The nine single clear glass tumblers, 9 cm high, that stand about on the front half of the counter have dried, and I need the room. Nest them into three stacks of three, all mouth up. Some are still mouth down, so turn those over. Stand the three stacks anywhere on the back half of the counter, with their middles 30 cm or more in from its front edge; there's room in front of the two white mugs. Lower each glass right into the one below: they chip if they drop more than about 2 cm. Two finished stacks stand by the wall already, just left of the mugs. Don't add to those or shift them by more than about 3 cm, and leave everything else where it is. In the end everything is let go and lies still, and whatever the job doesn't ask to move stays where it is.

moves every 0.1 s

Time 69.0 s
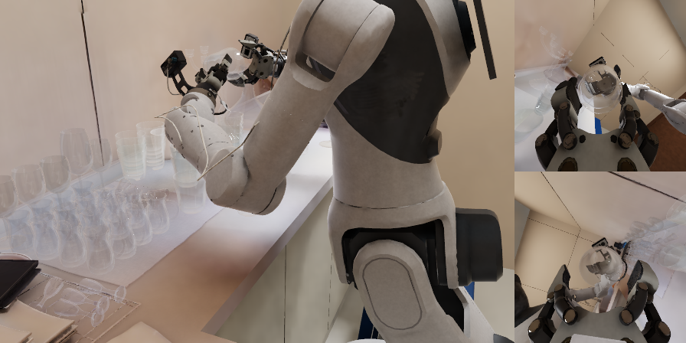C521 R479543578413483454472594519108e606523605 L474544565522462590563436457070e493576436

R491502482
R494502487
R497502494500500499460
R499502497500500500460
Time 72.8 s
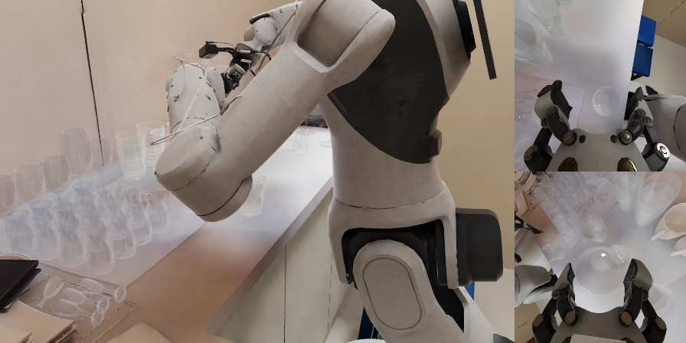C521 R467574590448572454459526587093e573504609 L487588528527567570596481481110e480561406

R489514502517494498490 L511521487488503512500e499502506
R493508501510496499490 L509512492493502507500e501503505
R494507500508497498490 L508510493493502506500
R494509501510497498490 L506513491492502507500
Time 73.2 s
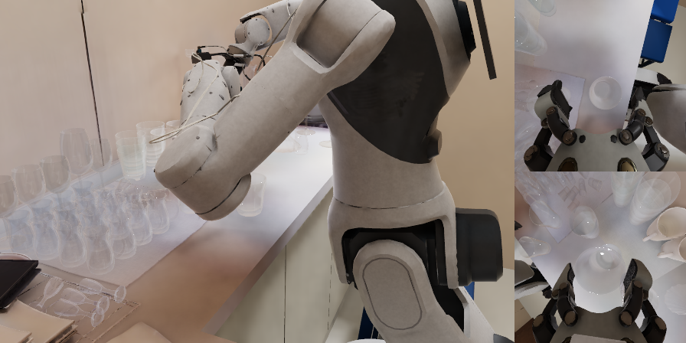C521 R463578591453580463454513588093e567501608 L491594524520578560597490479110e479561408

R494508501509496498490 L508511493493502506500
R495506500507497499490 L505509494494502505500
R497504502504499499490 L503504497497501503500
R498503501503499499490 L501504497497500503500
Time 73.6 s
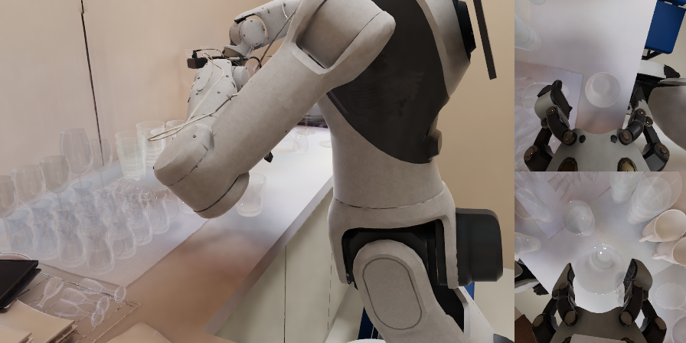C521 R462580591455584468451507587093e563500607 L492597522516582554597495478110e478561410

R498504501504498499490 L502506496496501503500e492492502
R497504502505498499490 L503506497497501503500e490490502
R497504502505499499490 L502505496497501504500
R497504502505499499490 L503505496496501503500
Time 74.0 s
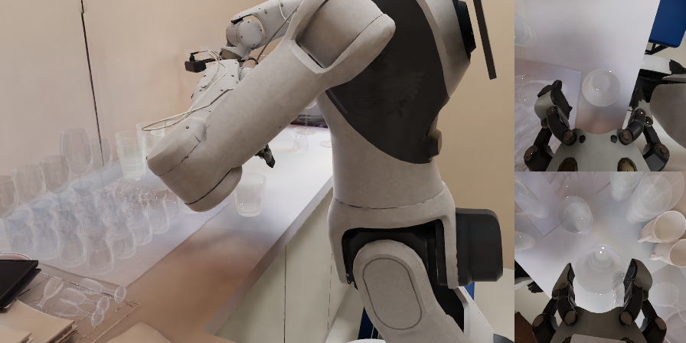C521 R461582591457586472449502586093e561499606 L494600521513586550597498477110e476559411

R498504502504499500490 L502504497497501502500
R499502501 L500502499
L499501499e495494500
Le495494500
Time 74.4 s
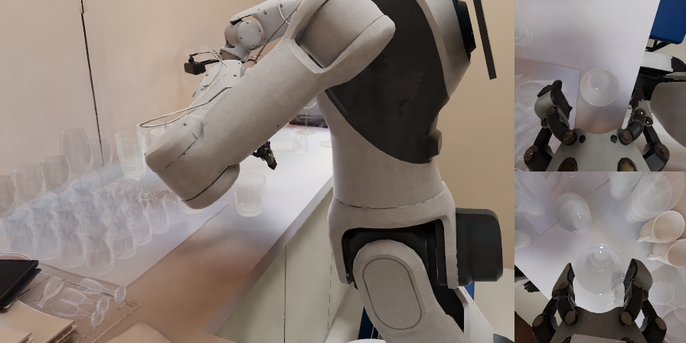C521 R461583591458587474448500586093e560499606 L494601520513587549597499476110e475558411

L498500499
hold
hold
hold
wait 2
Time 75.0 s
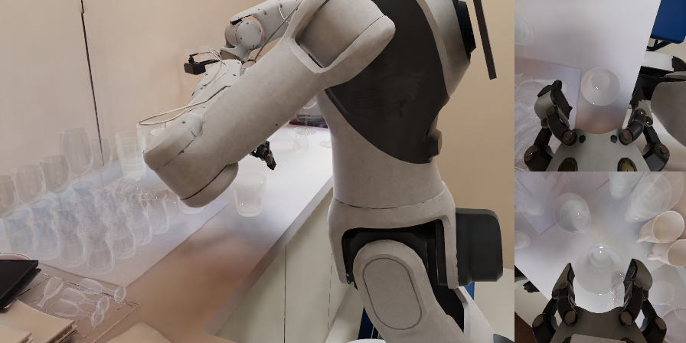C521 R460583591457587475449500586093e560499606 L494601520512587548597499476110e475557411

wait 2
R500510499 L501507501
R499520498 L502515501
R501529497 L502521500
R501528499 L502520499
